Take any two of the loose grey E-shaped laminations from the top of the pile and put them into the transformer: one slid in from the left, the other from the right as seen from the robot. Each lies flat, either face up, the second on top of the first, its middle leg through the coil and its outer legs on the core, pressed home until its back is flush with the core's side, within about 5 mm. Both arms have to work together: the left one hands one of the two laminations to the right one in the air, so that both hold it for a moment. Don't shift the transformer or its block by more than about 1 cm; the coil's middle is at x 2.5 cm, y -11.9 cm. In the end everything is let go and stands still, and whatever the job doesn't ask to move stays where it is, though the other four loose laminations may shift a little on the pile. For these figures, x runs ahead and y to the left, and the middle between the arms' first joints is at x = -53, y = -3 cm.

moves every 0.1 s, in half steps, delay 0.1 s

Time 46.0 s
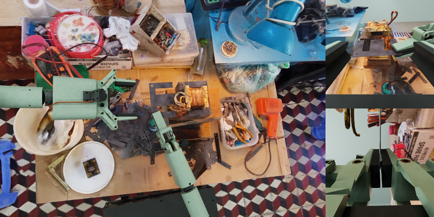C577 R519659274461501592499600499002e623670168 L506648281596526507507502400073e403630201

R506498501500502500499 L497498504499498496500
Re509502530
R502500500e513502539 L500500502498498498500
R504500503
R504500501 L500500502
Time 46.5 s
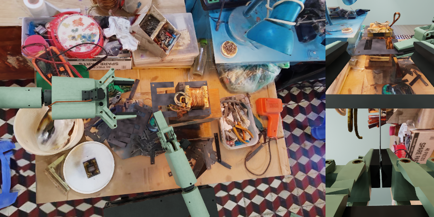C577 R519658274461500592499600499002e625670172 L506648282597523508508501400073e403631201

R504500501 L500498502500498498500
R506500501e512502524 L500500502
R506500501e515502531 L500502502498500498500
R504498503
R504500501 L500498502498498498500
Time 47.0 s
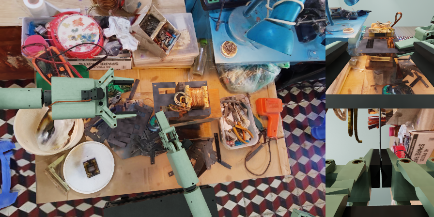C577 R521659274461501592499600499002e627671175 L506649282597522509509500400073e404631200

hold
Re504500511
Re502500511
hold
hold
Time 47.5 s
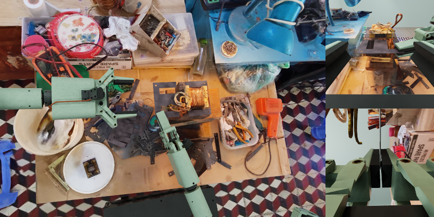C577 R521659274461501592499600499002e628671177 L506648283597521510510500400073e404632200

hold
R506500499 L506504501500500500460
R510500500 L510510500500500500460
R514498500 L516512501500500500460
R516498501e521502518 L520514502500502500460
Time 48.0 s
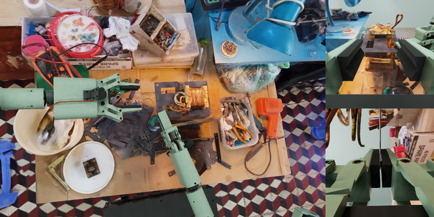C577 R523658274461500592499600499002e630671177 L508649283597521510510500401024e405632201

R518500501e522502522 L522516502500502500476
R518500503 L522516502500500500492
R516500501 L520516502
R516502501 L520514502
R518502503 L522514502
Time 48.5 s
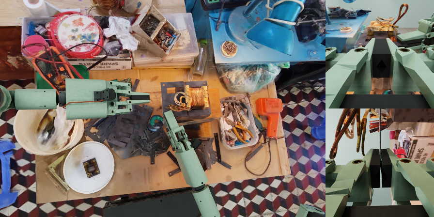C577 R527658275461500592499600499002e635672180 L513653283597521509510499400000e410634202

R518502501e522500516 L522516500
R518502501e521500520 L522516500
R516500503 L522516502
R514502502 L522514502
R514504500 L522512502
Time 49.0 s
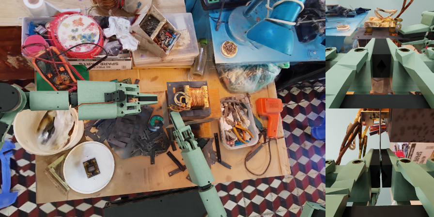C577 R532658275461500592499600499002e639672181 L519658284597521509510499400000e414635202

R508502501 L522510502
L520510502
L520508502
L520506502
R500500500500500500514e503498517 L518504501
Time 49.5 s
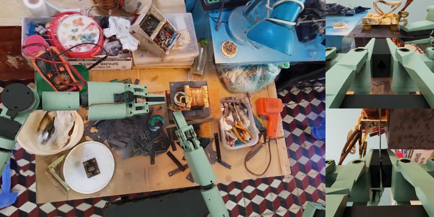C577 R533659275461500592499600499002e641672182 L525660284597521509510499400000e418636203

R500500500500500500512e505498519 L516504503
R500498500502500500511 L512502502
L510500500
L514502500
L518502501
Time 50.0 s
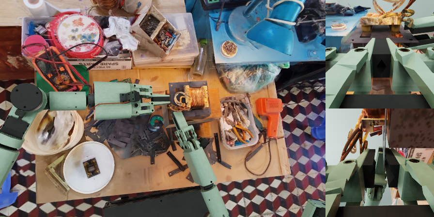C577 R533658275461500592499600499012e641672183 L528661284597521509510499400000e420636204

L518500501
L516500501
L516500501
L518500501
Re501498514 L518500503
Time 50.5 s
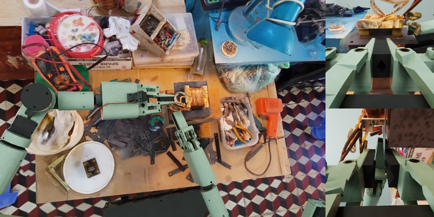C577 R533658275461500592499600500012e641672184 L533660285597521509509500400000e423636205

Re501498514 L518500501
L514500500
L512500500
L506500501
hold
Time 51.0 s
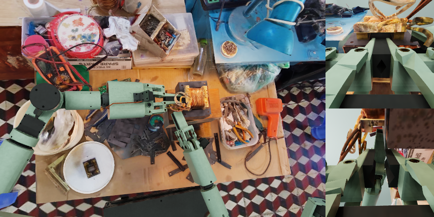C577 R533659275461500592499600500012e642672185 L536660285597521509509500400000e425636206

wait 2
R503502494 L494500499
R506500489 L488498498
R507498483 L480496498
R510500477 L474496499
R510498477500500500525 L476492500
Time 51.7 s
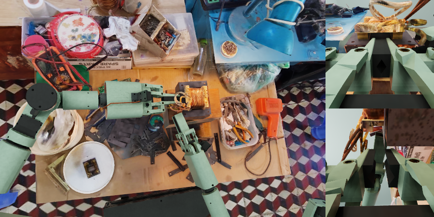C577 R534659272461500592498600499012e643672184 L533660285597521509509500400000e423636206

R510494479500500500525 L478488498
R507490481500500498517 L478484498500502500540
R507486481 L480482498500502500540
R509484481 L484480499500500500540
R507484483 L484480499500500500540
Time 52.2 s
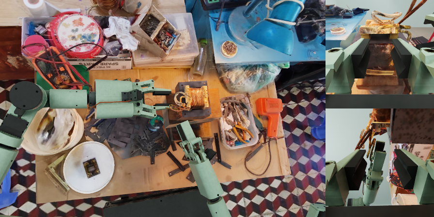C577 R537655267461500592500600500037e645673180 L528656284597521508508499400041e419635205

R507484483 L482482499500500500534
R507484483 L482480499500500500522
R507484483 L482480499500500500508
R507484483 L482480499
R506488487 L486484500
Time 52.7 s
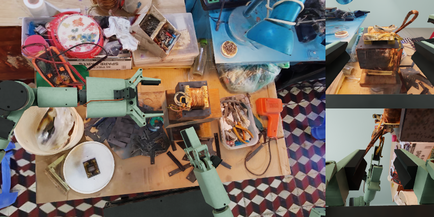C577 R539651262461500592500600500037e646673177 L523651284597521508508499400074e415633205

R504490489 L488488500
R503494494 L494492499
hold
hold
hold
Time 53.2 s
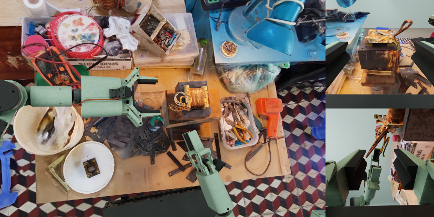C577 R539649261461500592499600500037e646673176 L521649284597521508508499400074e413632204

hold
hold
hold
hold
hold
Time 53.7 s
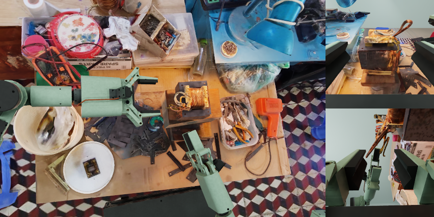C577 R539649261461500592499600500037e646673176 L521649284597521508508499400074e413632204

hold
hold
hold
hold
hold
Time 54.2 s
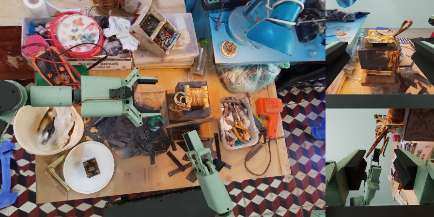C577 R539649261461500592499600500037e646673176 L521649284597521508508499400074e413632204

done
